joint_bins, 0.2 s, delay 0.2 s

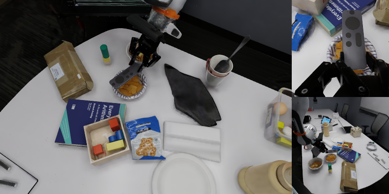R joints 8 26 17 -136 -95 136 -27, 483 114 129, 47 -46 -75, -71 -71 -1, 46. Camera 922 167 732, -45 -2 -89, -2 100 -1

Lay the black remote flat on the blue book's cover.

122 131 122 135 122 134 121 20
